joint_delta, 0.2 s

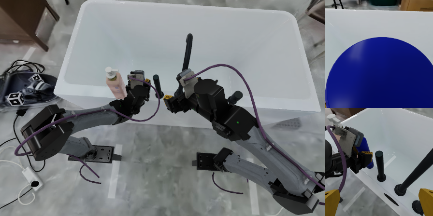R joints 48 60 63 -36 6 5, 234 -76 293, 64 55 -54, 65 -76 -1, 93. L joints -48 89 40 20 -42 -23, 345 90 143, 93 -4 -36, -3 -100 4, 42. Camera -33 -27 837, 33 1 -94, 7 -100 1

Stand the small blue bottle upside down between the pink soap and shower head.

R500500500500500500501 L503506487487485505489
